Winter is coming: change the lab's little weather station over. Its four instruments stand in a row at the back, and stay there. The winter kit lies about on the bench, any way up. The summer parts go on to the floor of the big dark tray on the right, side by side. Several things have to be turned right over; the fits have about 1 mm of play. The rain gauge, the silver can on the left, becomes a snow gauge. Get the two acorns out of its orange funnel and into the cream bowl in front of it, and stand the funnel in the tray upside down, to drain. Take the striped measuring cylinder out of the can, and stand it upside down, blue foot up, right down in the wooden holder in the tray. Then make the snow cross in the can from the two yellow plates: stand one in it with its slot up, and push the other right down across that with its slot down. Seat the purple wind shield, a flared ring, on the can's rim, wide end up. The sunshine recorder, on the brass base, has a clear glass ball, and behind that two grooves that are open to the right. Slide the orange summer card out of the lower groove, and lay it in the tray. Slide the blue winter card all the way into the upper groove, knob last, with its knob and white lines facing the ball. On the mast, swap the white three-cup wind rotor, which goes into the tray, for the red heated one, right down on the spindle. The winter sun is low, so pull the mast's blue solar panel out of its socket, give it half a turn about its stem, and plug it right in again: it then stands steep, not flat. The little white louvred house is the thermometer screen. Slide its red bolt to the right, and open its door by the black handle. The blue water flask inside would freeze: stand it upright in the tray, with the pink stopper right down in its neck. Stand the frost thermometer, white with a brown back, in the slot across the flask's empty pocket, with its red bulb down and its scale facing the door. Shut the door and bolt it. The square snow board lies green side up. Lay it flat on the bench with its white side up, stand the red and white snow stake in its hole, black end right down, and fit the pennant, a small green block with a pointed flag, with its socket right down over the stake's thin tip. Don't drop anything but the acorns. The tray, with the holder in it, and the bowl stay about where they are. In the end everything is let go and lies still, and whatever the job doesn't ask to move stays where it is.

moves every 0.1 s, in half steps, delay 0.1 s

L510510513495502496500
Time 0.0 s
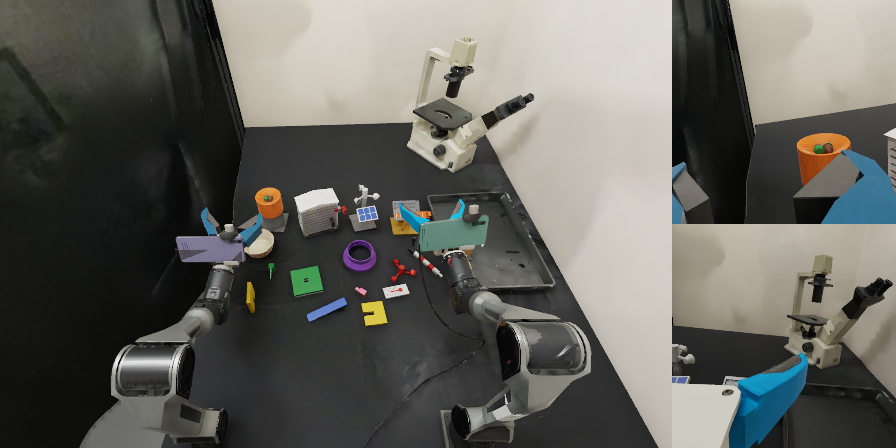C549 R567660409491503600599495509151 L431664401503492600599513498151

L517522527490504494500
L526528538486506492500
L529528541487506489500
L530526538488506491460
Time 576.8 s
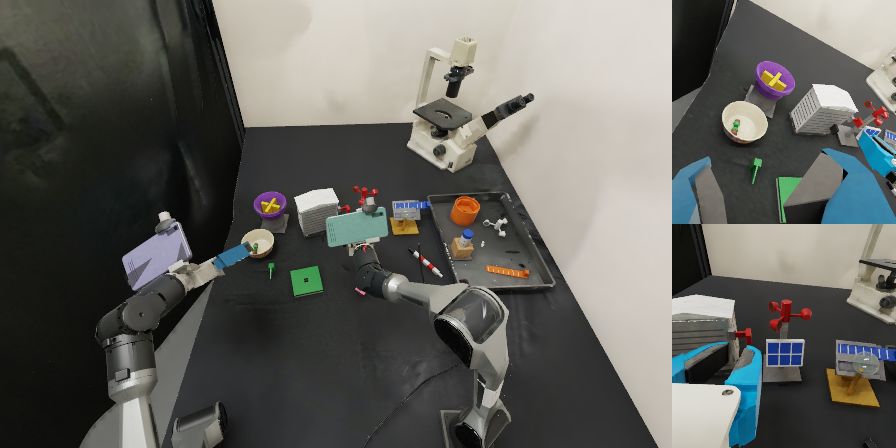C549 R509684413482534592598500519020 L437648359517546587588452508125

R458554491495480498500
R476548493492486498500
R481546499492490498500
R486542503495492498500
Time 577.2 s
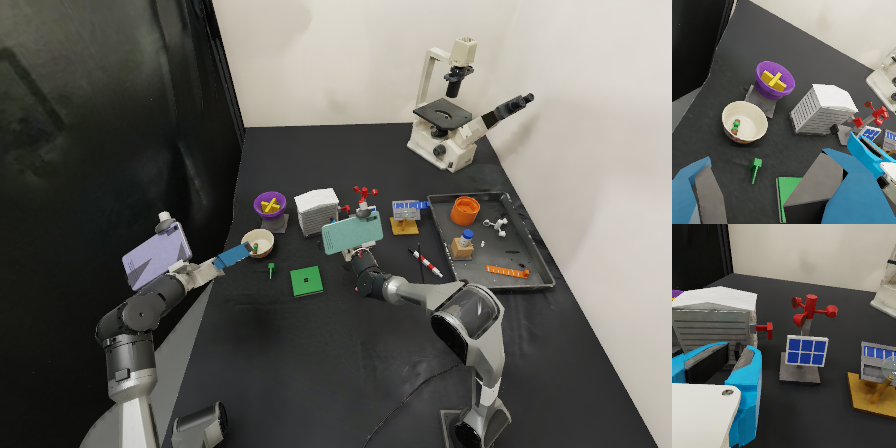C549 R502688411473534590596500529020 L437648359517546587588452508125

R485540506495494498500
R487534505495494498500
R489528509495494498500
R489522513
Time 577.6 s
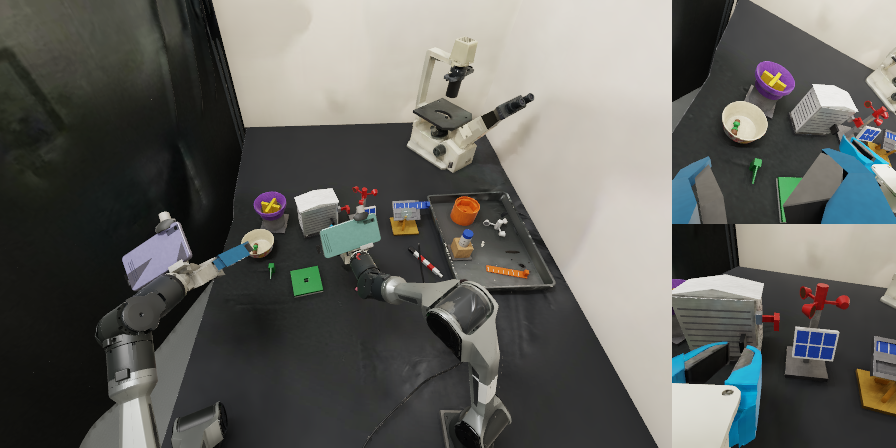C549 R500693411470536588595499532020 L437648359517546587588452508125

R491520517
R492520518
R496518514
R499514510
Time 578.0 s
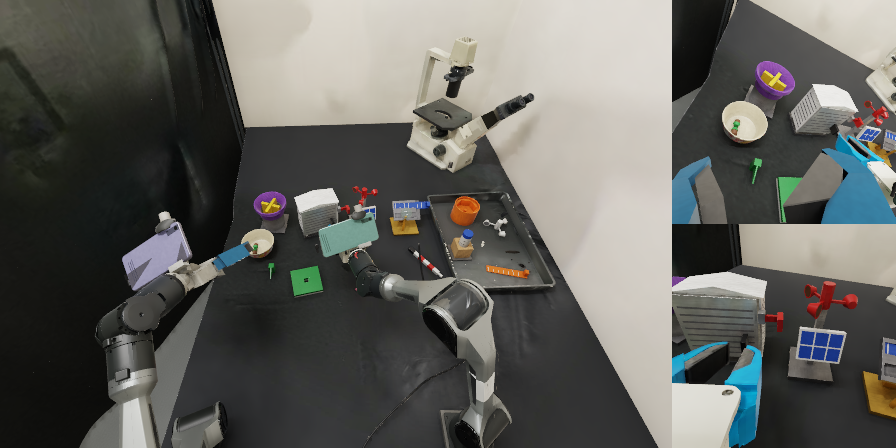C549 R498694412469537588594499533020 L437648359517546587588452508125

R499512507
R501512506
R501512506
R501514506
R501514506
R500512504
R500512504
R500512504
R500512504
R500512504
R500512504
R500510504
R499506503
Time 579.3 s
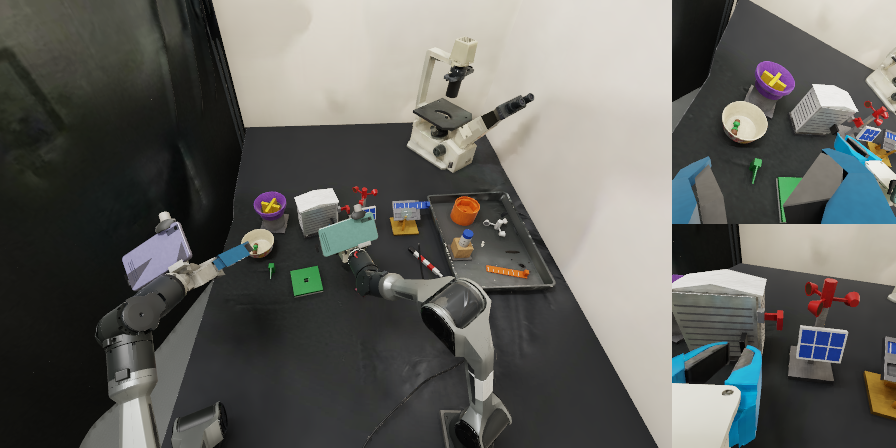C549 R498695413469537587594500534020 L437648359517546587588452508125

hold
hold
hold
R496506514
R493510520
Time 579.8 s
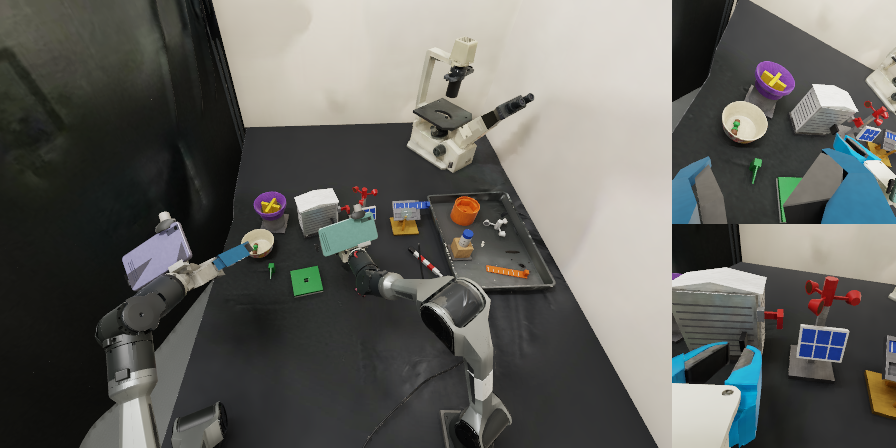C549 R498696414469538587594500534020 L437648359517546587588452508125

R492512523
R493510520
R494508517
R495506516
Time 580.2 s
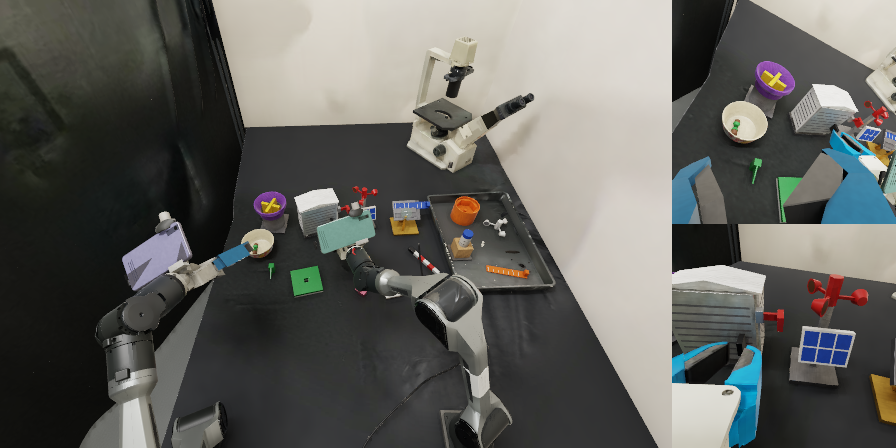C549 R497698417469538587594500534020 L437648359517546587588452508125

R497504511
R497504511
R495506512
R496504509
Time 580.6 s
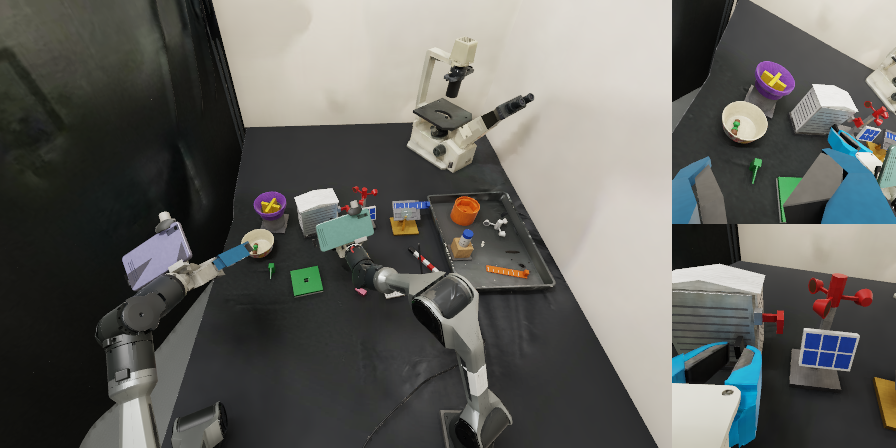C549 R496699419469538587594500534020 L437648359517546587588452508125

R498502505
hold
hold
hold
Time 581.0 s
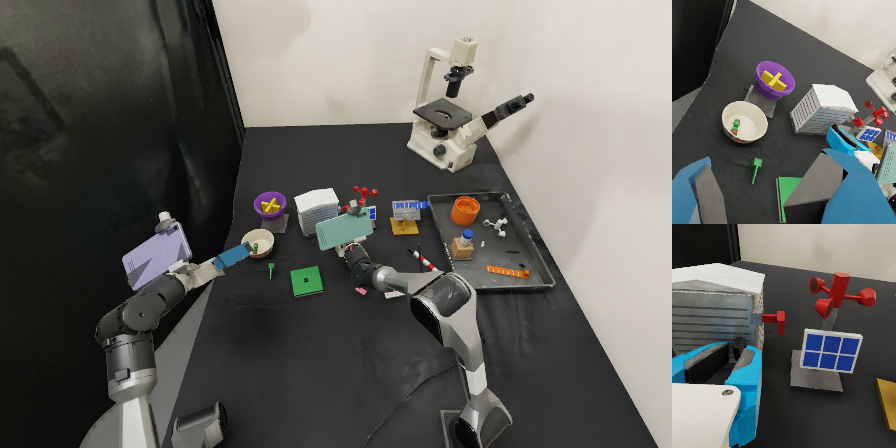C549 R496699420469538587594500534020 L437648359517546587588452508125

hold
R500500500502500499495
R500502500502500499495
R500500500500500500495
R500498500503500501495
R500498500503500501495
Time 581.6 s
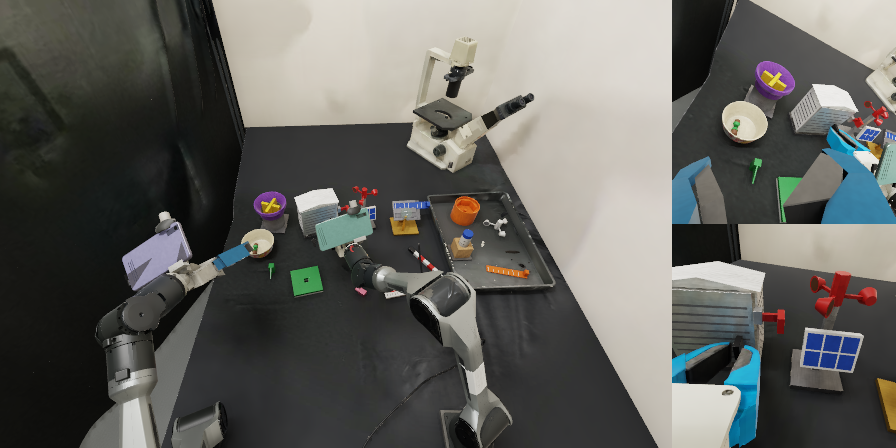C549 R496700420469538587594500534014 L437648359517546587588452508125

R501496502501500502495
R503498501501500502495
R500498500501500502495
R499498498501500502495
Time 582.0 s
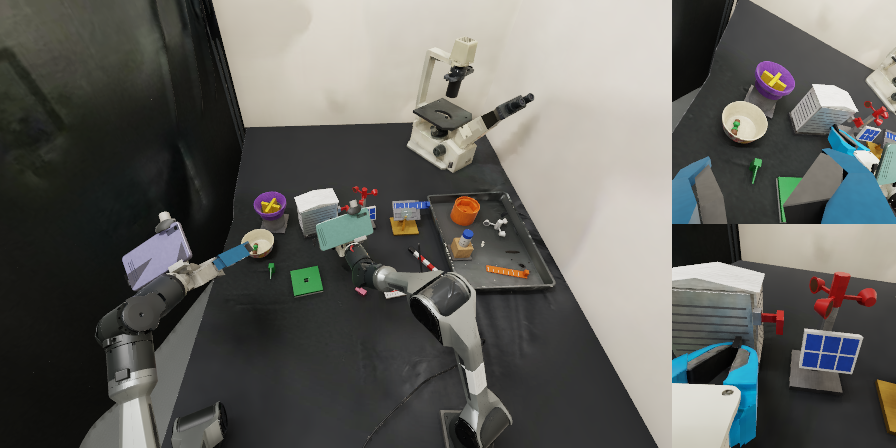C549 R496700420468538587594500534008 L437648359517546587588452508125

R499498498501502502495
R499498498501502502495
R499498494500504500509
R499500489500508500500
R502500483501518502500
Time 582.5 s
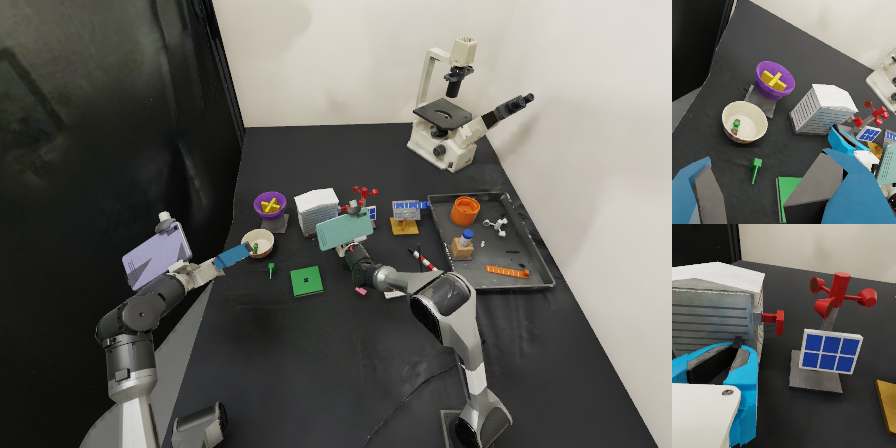C549 R496700420469538587594500534008 L437648359517546587588452508125

R503498480499524503500
R503498476499528503500
R503500473499530503500
R502500471499532503500
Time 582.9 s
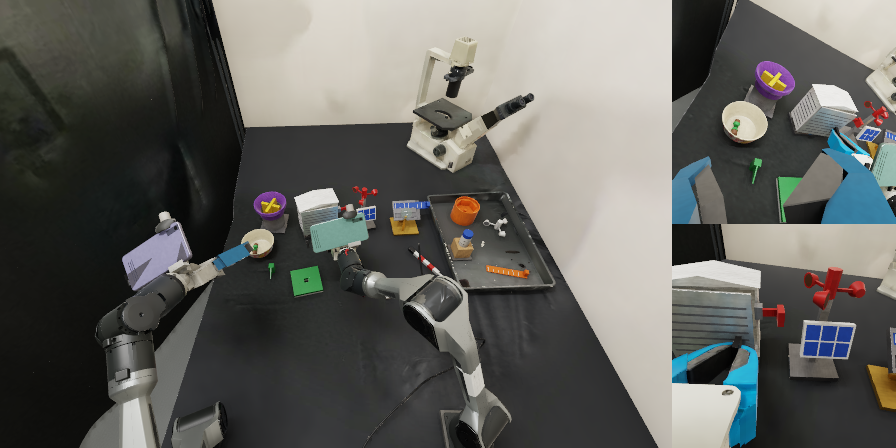C549 R496700418478538590597499524008 L437648359517546587588452508125

R501500470499532503500
R500500468499532503500
R500500468499532503500
R499500469499530503500
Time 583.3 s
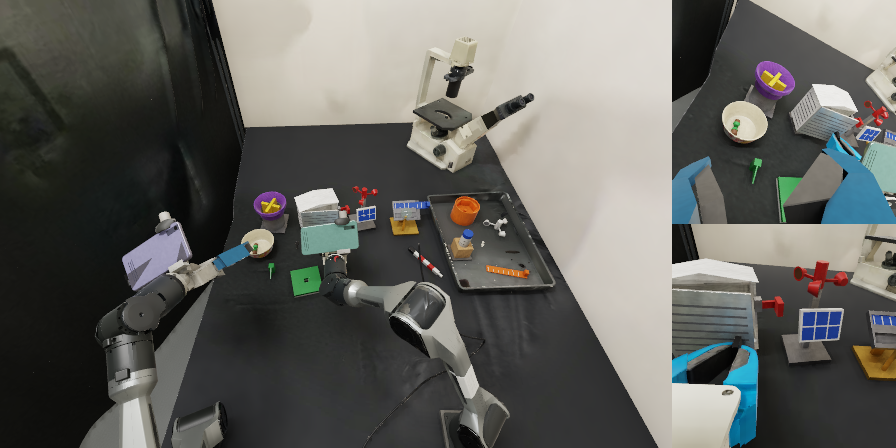C549 R497700414495538592600499505008 L437648359517546587588452508125

R498500471499528503500
R497500474499524503500
R498500476499522503500
R496500477499520503500
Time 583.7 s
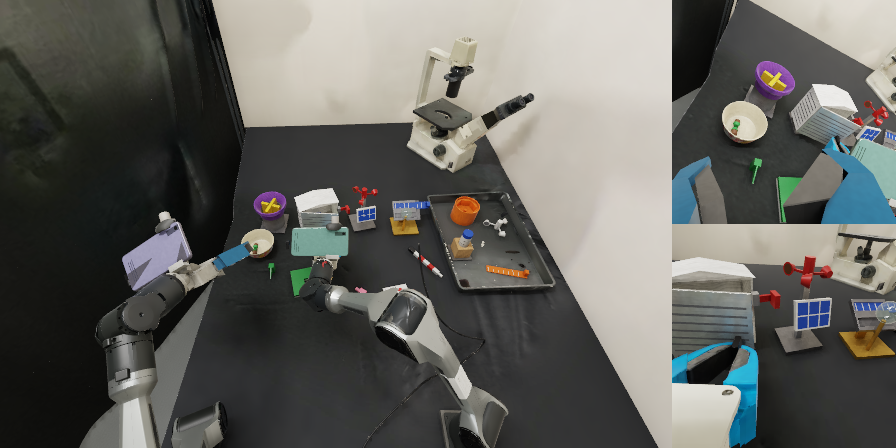C549 R497700410509538592600499491008 L437648359517546587588452508125

R496498480499516503500
R497498481499514503500
R497500483499514503500
R497500486499510503500
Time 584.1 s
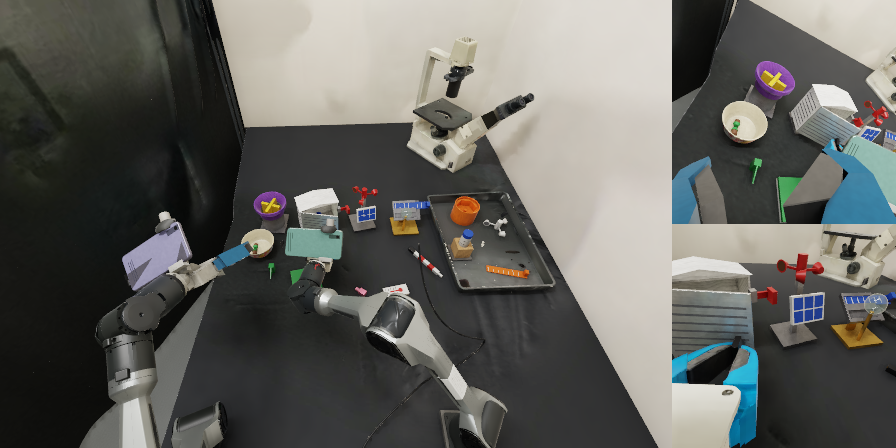C549 R496700408517538591598499482008 L437648359517546587588452508125

R499498489
R500500491
R498498492
R498498492
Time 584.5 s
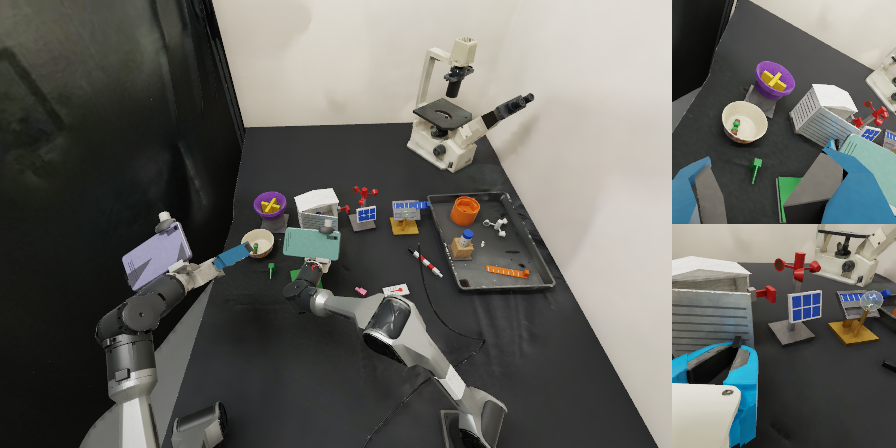C549 R496700408519538591598499480008 L437648359517546587588452508125

R499500494
R499498494
R498498492
R498498492
R498500492
R499500494
R499500494
R498498492
R498500492500502500518
R499500494501502502518
R500500491500500500510
R500502491
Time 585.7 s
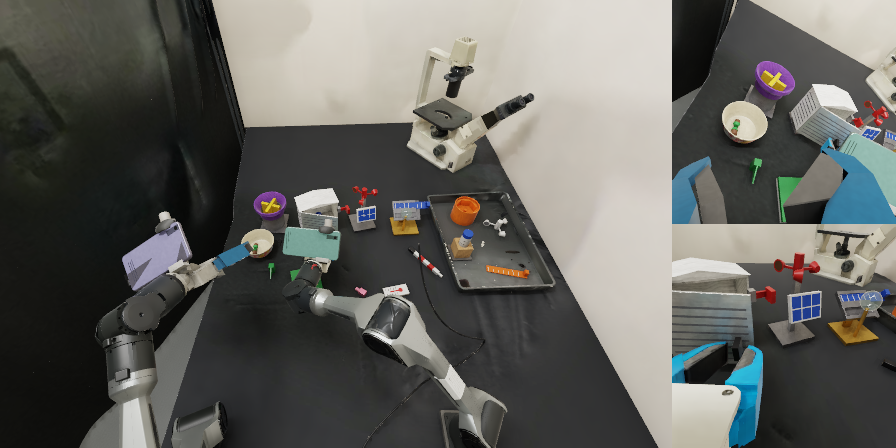C549 R496699408519538591598500479025 L437648359517546587588452508125

R500502491
R500502491
R500502491
R497498483
R496496477
R495492475
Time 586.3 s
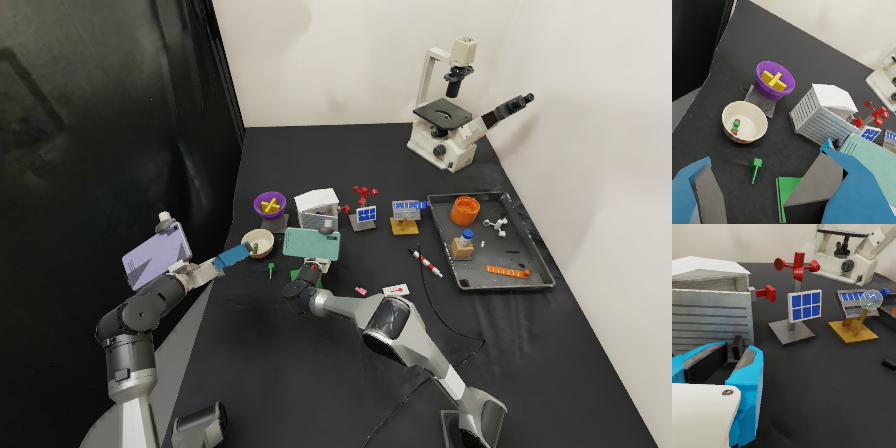C549 R496700408519538590598500479025 L437648359517546587588452508125

R497488479
R500488479
R502488478
R501488477
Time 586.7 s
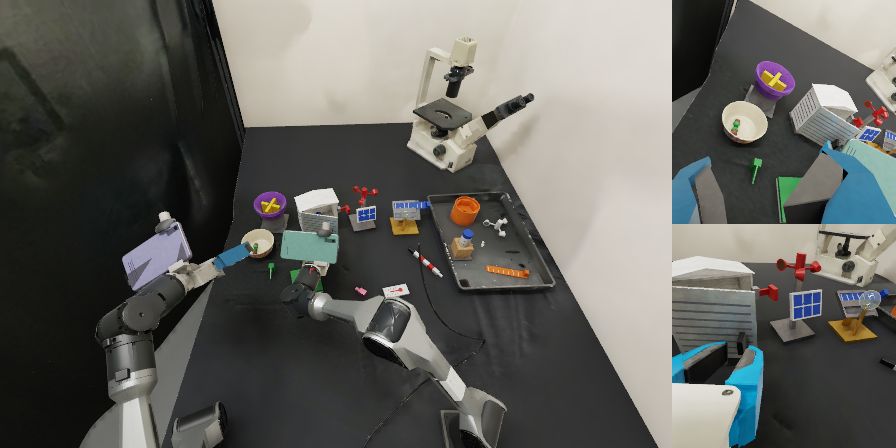C549 R495699405519538591598499480025 L437648359517546587588452508125

R500490479
R501492486
R503494489
R504496491
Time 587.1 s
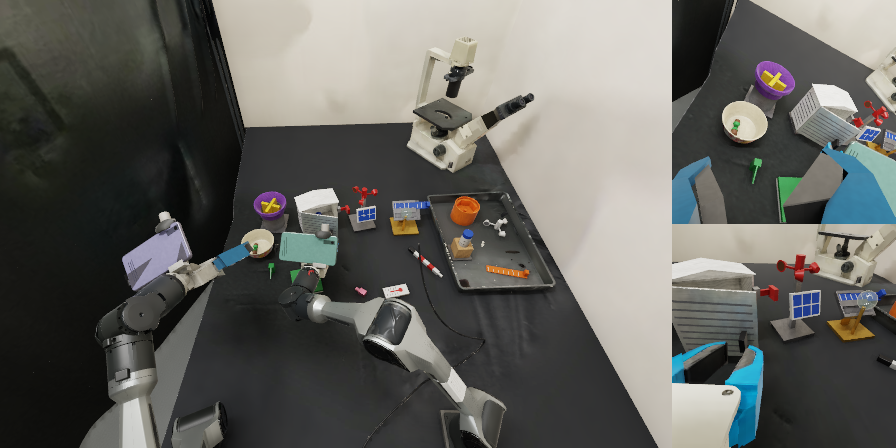C549 R494698403519538591598499480025 L437648359517546587588452508125

R504496491
R505494493
R503494494
R502494492
R502494492
R502494492
R502494492
R503494494
R503496494
R503498496
hold
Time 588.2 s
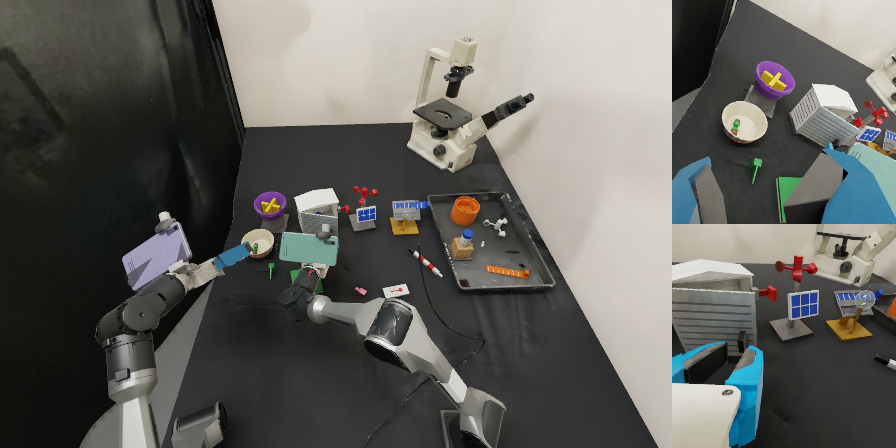C549 R495697402519538591598499480025 L437648359517546587588452508125

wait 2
R501488490504498503500
R501478481508494502500
R510462492520486503500
R515448510529480502500
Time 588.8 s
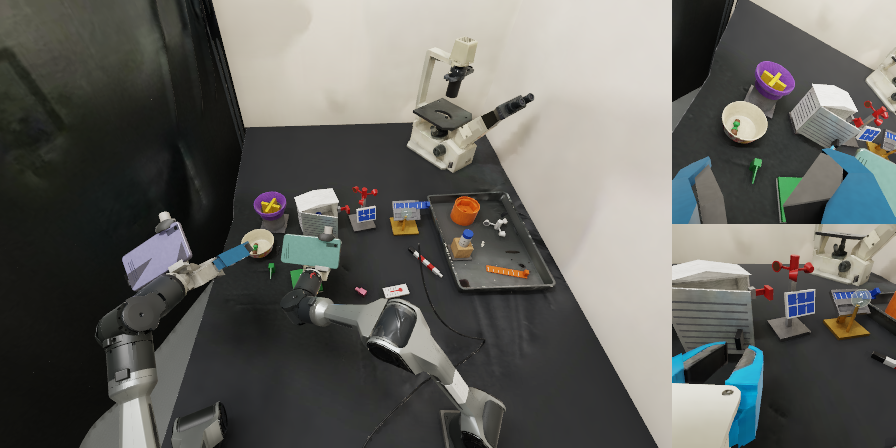C549 R496696400518537591598500481025 L437648359517546587588452508125

R511444524532472505500
R503446530531466506500
R495456528524462507540
R489466522520458507540
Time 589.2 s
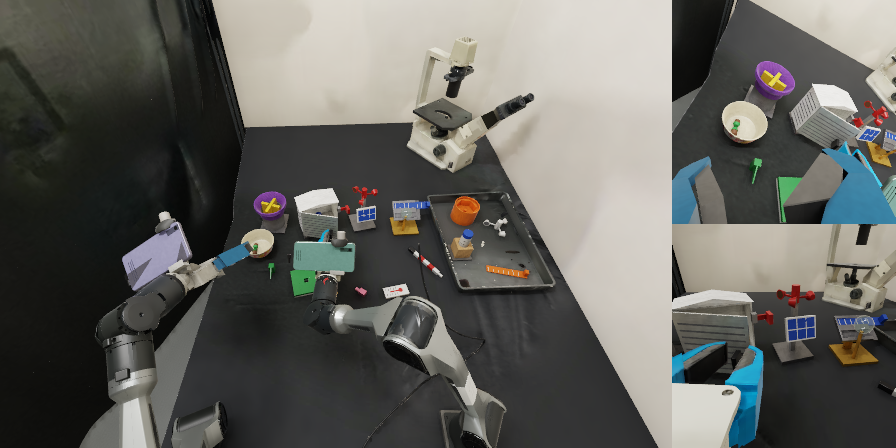C549 R499688402503521598600504496032 L437648359517546587588452508125

R483476514515456506526
R479482507509454504507
R477488499503456501500
R476492493498456501500
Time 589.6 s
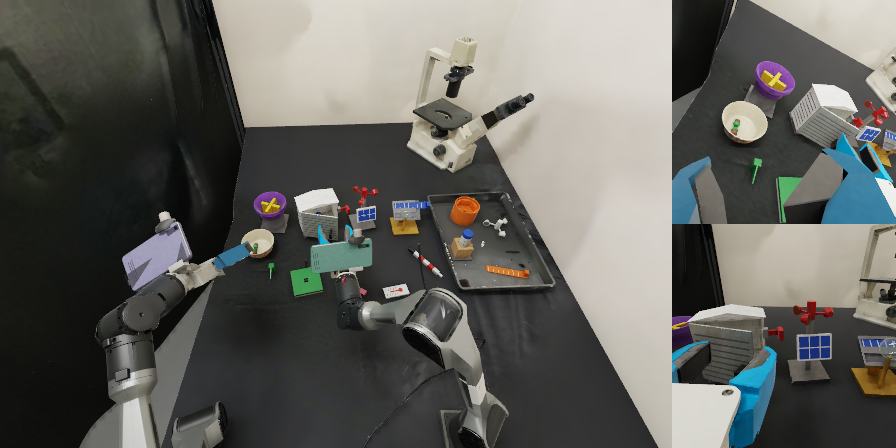C549 R498685404483514598598506517065 L437648359517546587588452508125

R475496489495458498500
R478502485491458496500
R483506482489460492500
R488512479485462490500
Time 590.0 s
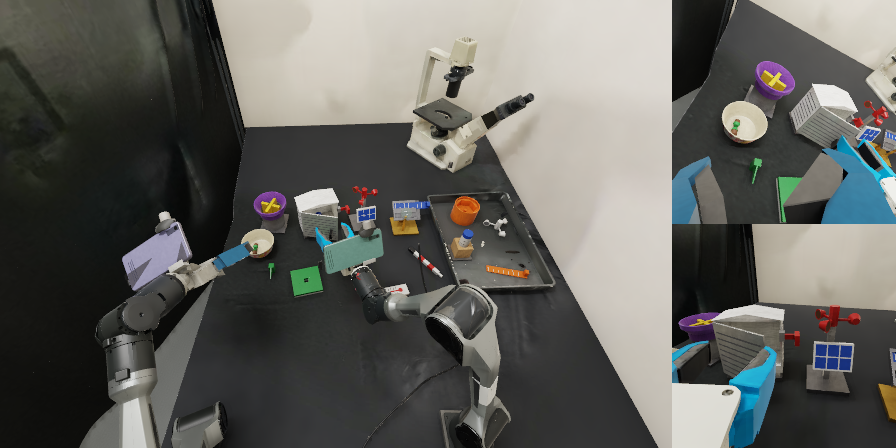C549 R494683402458517589591508542065 L437648359517546587588452508125

R500516484484468484500
R510518490484472479500
R523520504486482478500
R529516516490488478500
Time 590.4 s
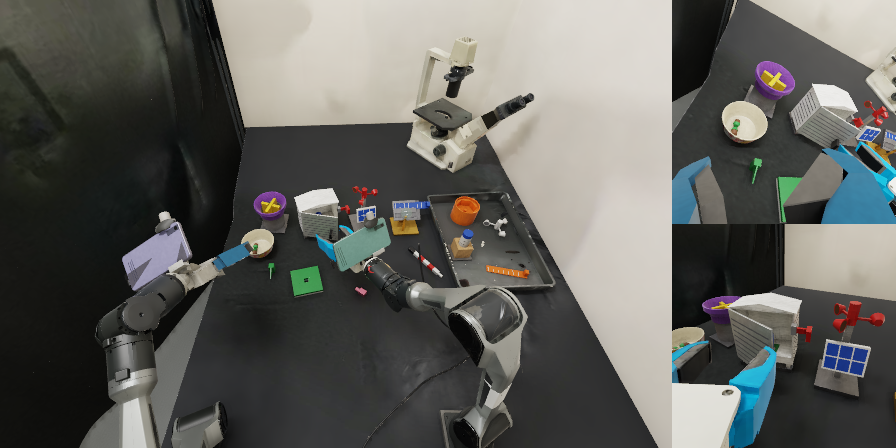C549 R494686399444528578582505557065 L437648359517546587588452508125

R521514530495492482500
R513514541495496487500
R496514543498498492500
R484524541
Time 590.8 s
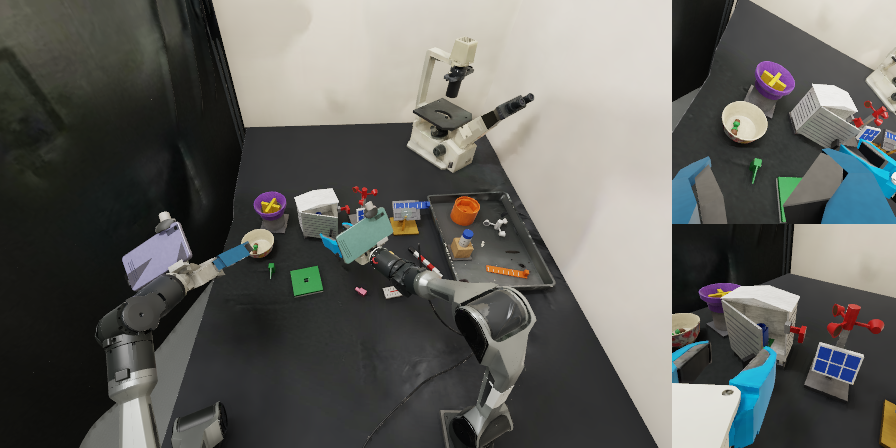C549 R496687403443535574579501561065 L437648359517546587588452508125

R481528540
R479528541
R477522524
R477516508
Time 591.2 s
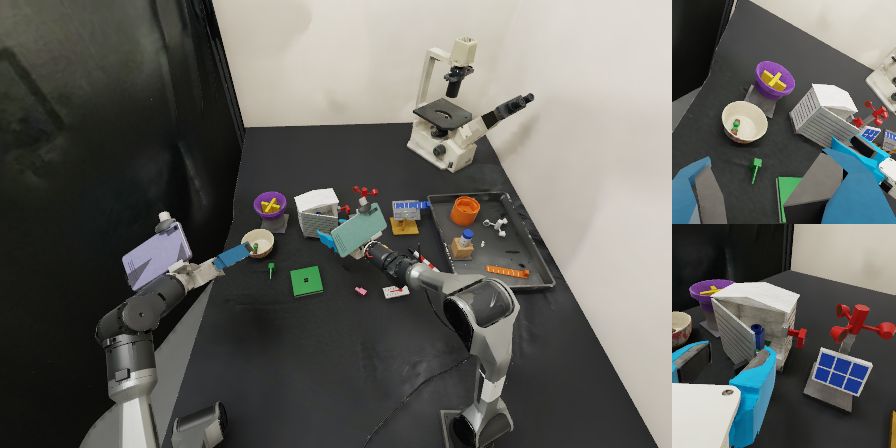C549 R493690408443537574579500561065 L437648359517546587588452508125

R481510483499504498500
R485506469
R479508454499506498500
R475506447
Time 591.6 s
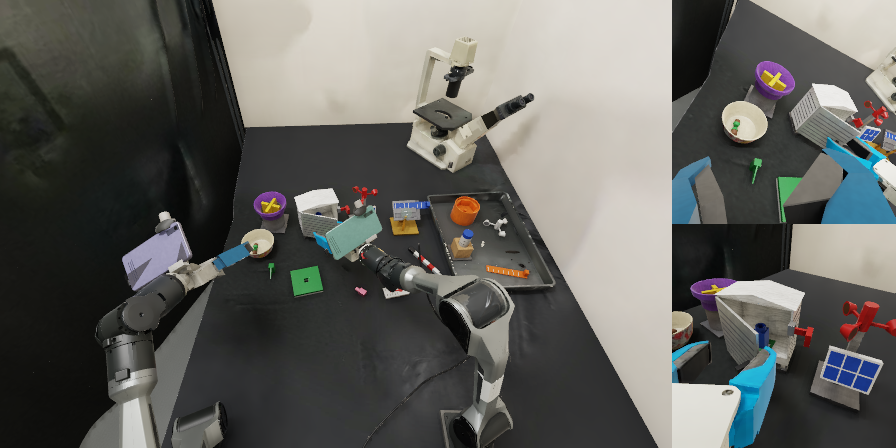C549 R491691406445537575581500559065 L437648359517546587588452508125

R471504448500504500500
R467500449500504500500
R465498453502504499500
R465496458502506499500
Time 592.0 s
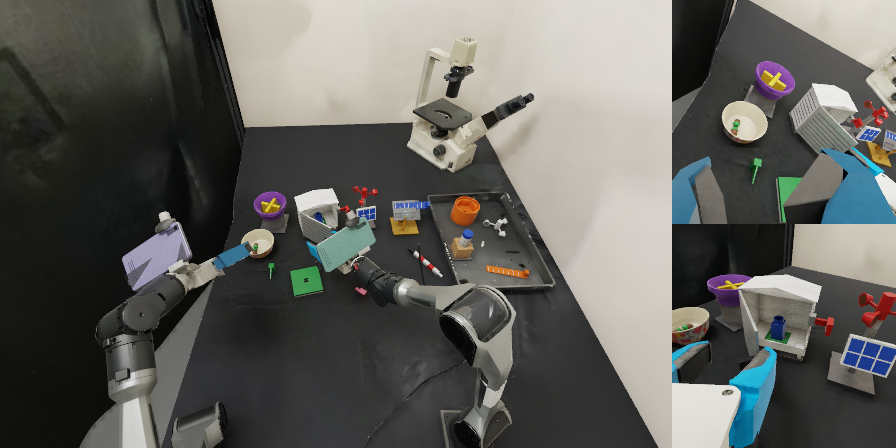C549 R486692397447538576582501557065 L437648359517546587588452508125

R461496462502506499500
R461494467502506499500
R458494470503506501500
R456494474503506501500
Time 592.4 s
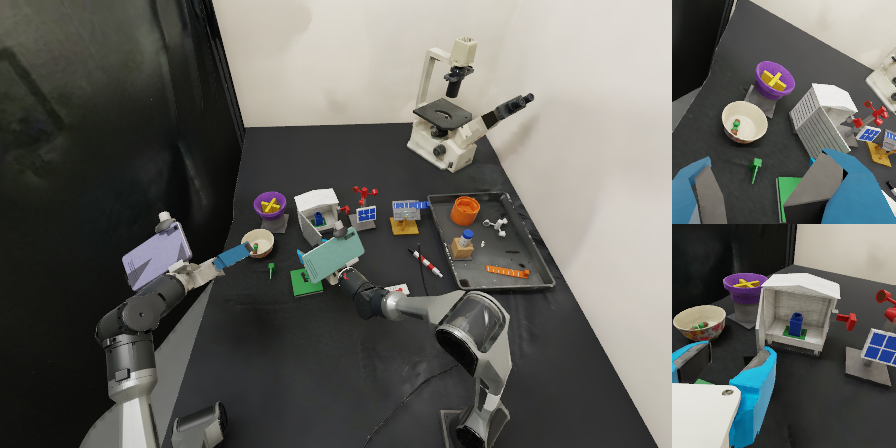C549 R479693389449538577583501555065 L437648359517546587588452508125

R451492481503506501500
R452494488502506499500
R465496494
R489492492
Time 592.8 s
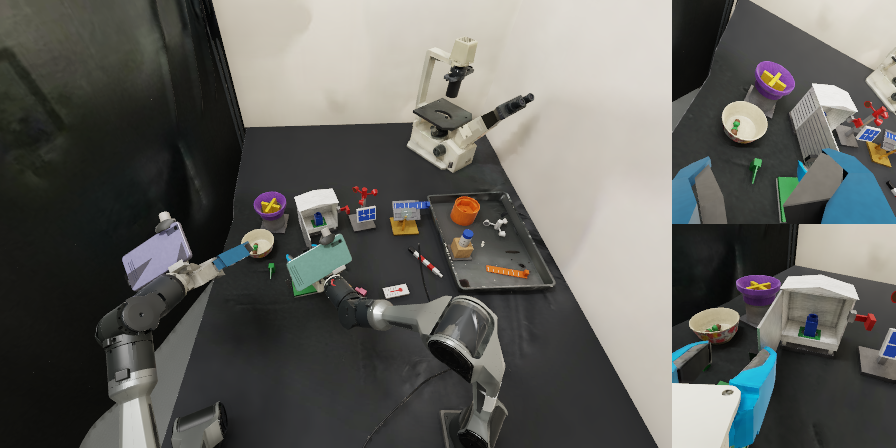C549 R472692385451538578585501553065 L437648359517546587588452508125

R504490491
R508490493
R512490493
R516490496
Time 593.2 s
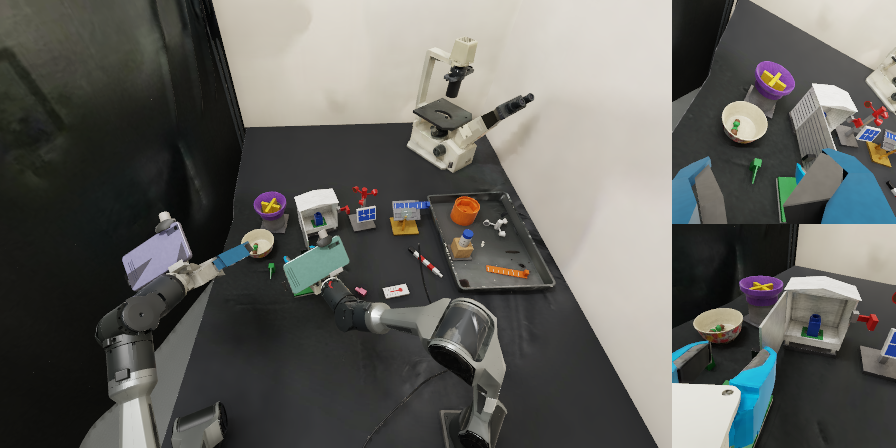C549 R472691383451538578585500553065 L437648359517546587588452508125

R516490496
R517490497
R517490497501502502500
R515492498
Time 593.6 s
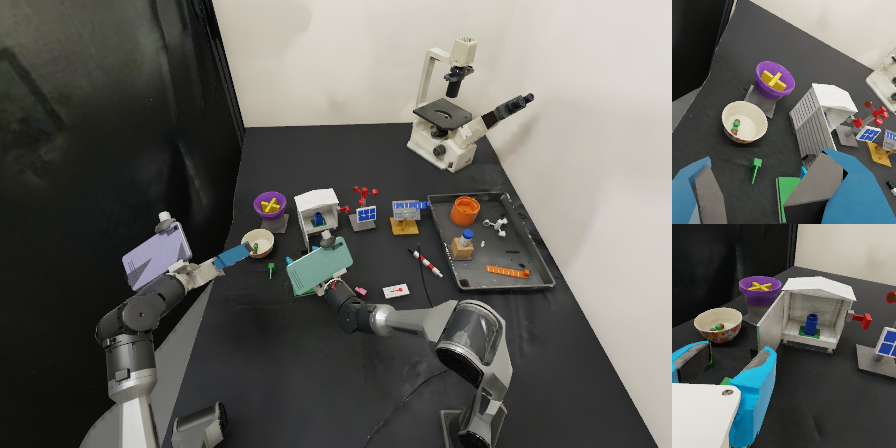C549 R474690382451538579585500553065 L437648359517546587588452508125

R510494501
R506494503
R503494505
R503494505
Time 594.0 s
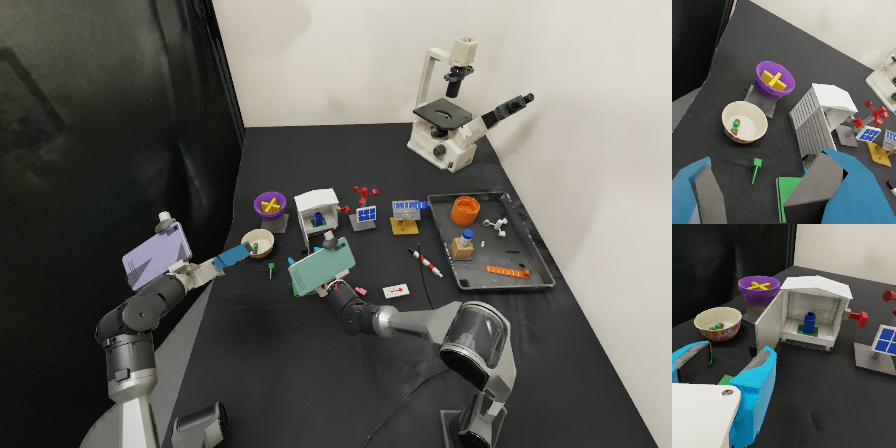C549 R475690381451538579585501552065 L437648359517546587588452508125

R503494505
R503496505
R503496505
R503496505
R503494505
R503494505
R503496505
R503496505
R503496505
R522490499502504499500
R544486494502506499500
R565482505503510498500
R575484520503516498500
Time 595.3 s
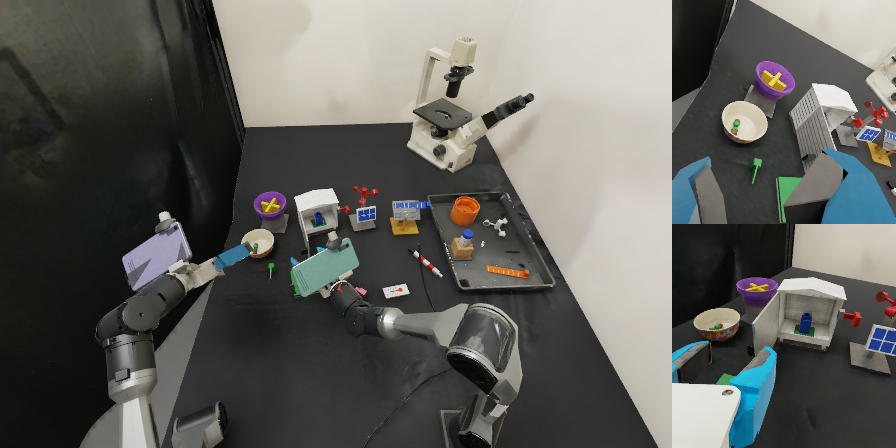C549 R477688380452538579585501552065 L437648359517546587588452508125

R568490552504520500492
R556496572503522501492
R539500566503518501486
R517506573503516501489
